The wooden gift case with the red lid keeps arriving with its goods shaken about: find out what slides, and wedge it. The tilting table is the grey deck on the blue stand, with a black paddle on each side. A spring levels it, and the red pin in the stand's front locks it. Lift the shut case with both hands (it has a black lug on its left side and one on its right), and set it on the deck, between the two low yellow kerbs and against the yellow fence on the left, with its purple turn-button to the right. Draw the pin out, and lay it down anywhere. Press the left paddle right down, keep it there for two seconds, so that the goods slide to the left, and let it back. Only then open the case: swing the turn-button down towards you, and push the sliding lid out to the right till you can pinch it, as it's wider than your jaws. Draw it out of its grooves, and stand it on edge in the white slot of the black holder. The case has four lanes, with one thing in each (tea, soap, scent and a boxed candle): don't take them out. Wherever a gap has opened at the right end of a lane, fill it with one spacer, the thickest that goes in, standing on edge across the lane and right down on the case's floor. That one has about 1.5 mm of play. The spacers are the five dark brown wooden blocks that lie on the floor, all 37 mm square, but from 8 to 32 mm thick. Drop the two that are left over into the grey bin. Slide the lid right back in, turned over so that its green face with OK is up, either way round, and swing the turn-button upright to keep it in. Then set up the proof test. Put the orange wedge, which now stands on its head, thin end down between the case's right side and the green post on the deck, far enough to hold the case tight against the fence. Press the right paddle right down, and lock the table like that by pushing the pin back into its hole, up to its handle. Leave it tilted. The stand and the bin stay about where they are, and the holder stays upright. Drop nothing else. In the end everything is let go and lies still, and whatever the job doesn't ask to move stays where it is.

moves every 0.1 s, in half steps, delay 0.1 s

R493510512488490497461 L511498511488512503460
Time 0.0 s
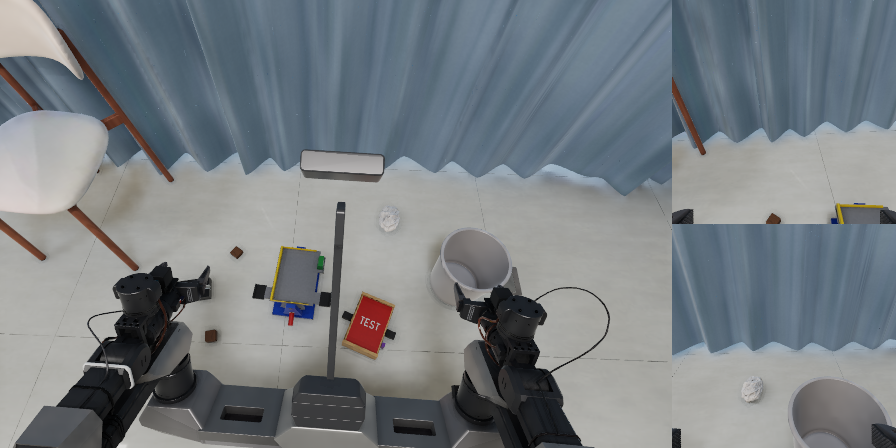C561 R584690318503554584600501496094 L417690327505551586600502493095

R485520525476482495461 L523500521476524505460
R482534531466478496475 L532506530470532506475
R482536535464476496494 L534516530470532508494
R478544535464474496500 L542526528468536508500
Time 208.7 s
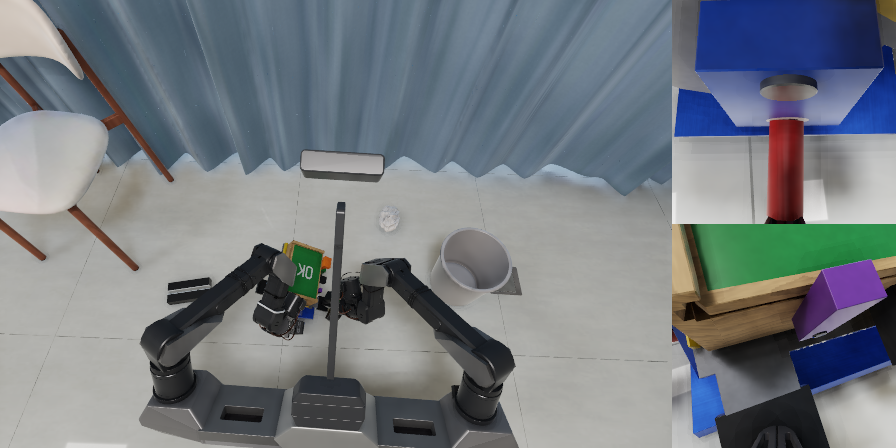C561 R494809341439574529543500590000 L464813321503598519599499488000

R502504498 L499498510
R502504498 L499498510
L497498510
L499498510
R502498496498500500526 L496498498504498500514
R504494498498500500526 L495498488504498500512
R504490494498500500518 L495494480502498502508
R503486488 L496488470
R511472483 L496476468
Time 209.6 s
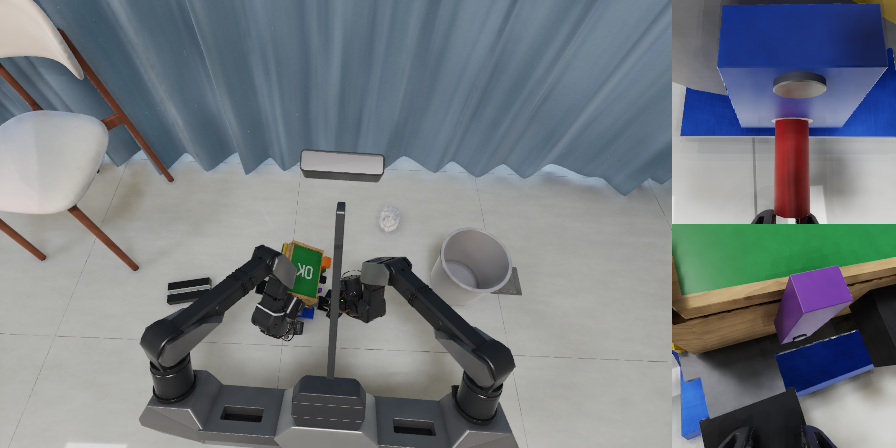C561 R495808343440574531544498590025 L464812321503597522600499491011

R519458485 L496466466494504500500
R528440492 L496460470492504502500
R534428496 L498460472492506502500
R522450499 L496476462490508503500
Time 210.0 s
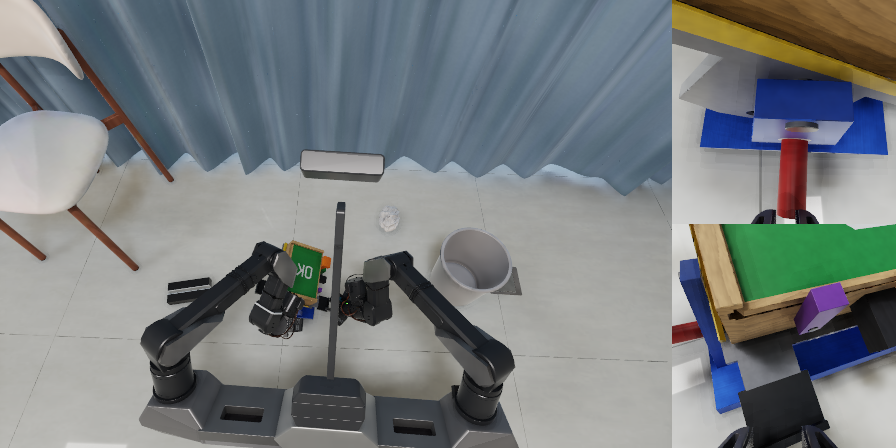C561 R499801338440575529543500590026 L464806323503596526600499493011

R506474506 L492494458488508505500
R500488508 L489502457486508505500
R500494506 L489504457486508505500
R500494504 L489504457488506505500
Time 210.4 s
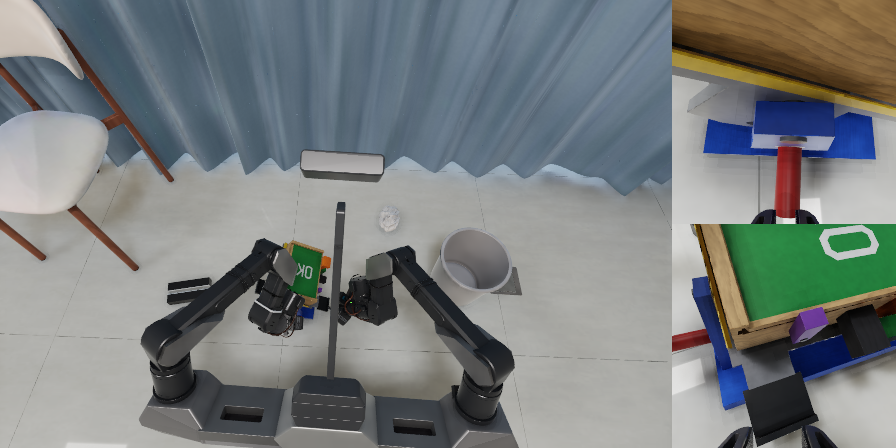C561 R501797337440575529543500590026 L464803324504596527600498493011

R500494504 L489506455488506505500
L494504464490506503500
L495502480494504502500
L497500490
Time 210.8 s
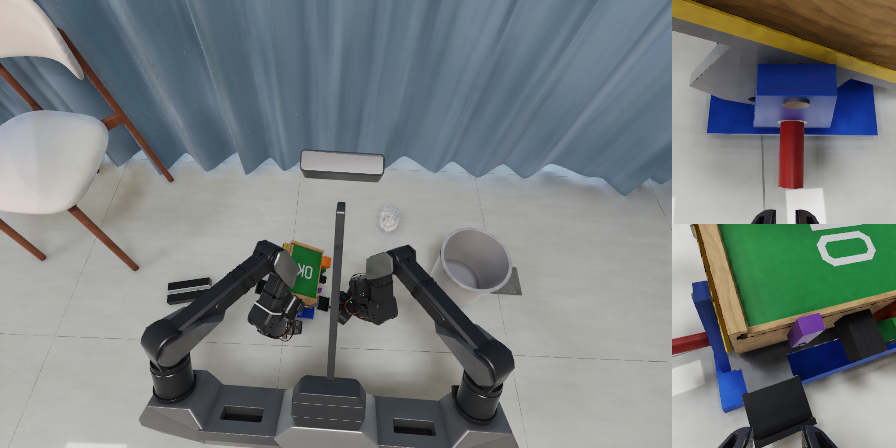C561 R501797338440574529543500590026 L463804320503597523600499491011

L500500494
hold
hold
hold
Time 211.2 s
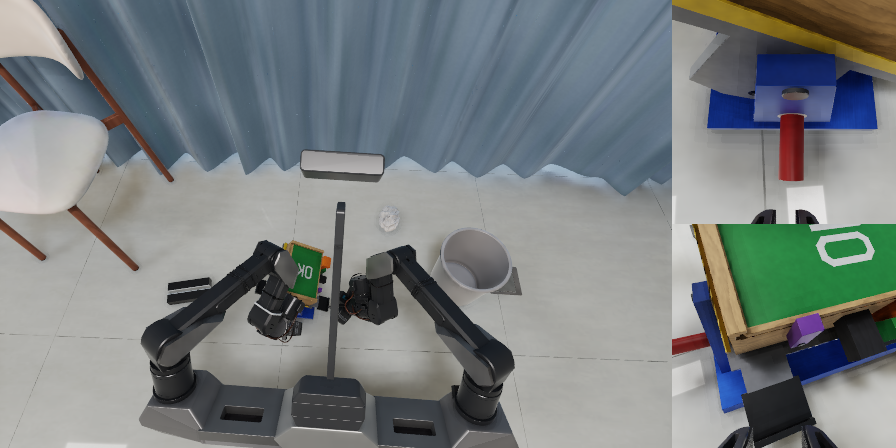C561 R501797338440574529543500590026 L463804319503598522600500490011

hold
hold
hold
hold
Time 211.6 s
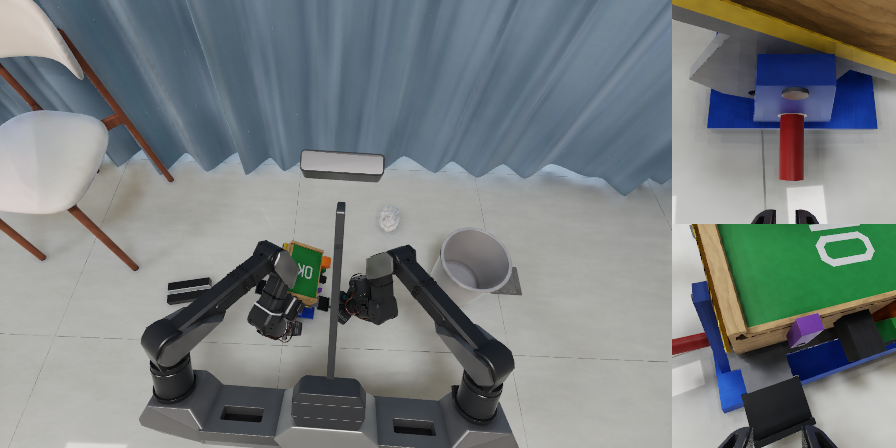C561 R501797338440574529543500590026 L463804319503598522600500490011

hold
hold
hold
hold
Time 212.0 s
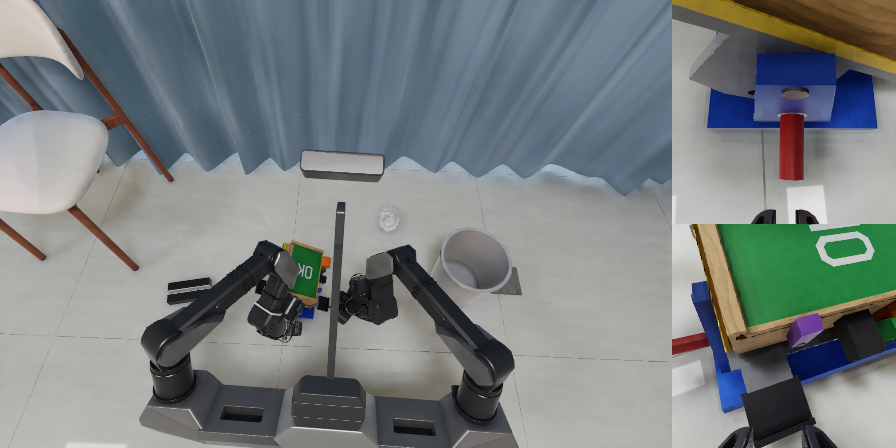C561 R501797338440574529543500590026 L463804319502598522600500490011

hold
hold
hold
hold
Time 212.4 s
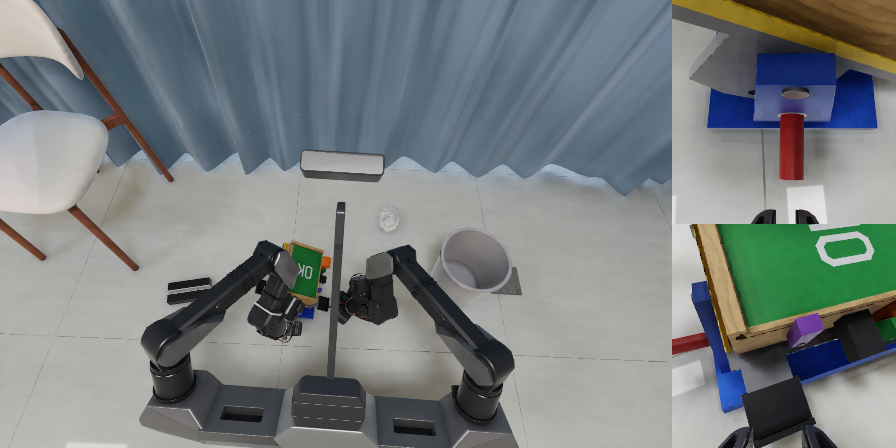C561 R501797338440574529543500590026 L463804319502598522600500490011

done
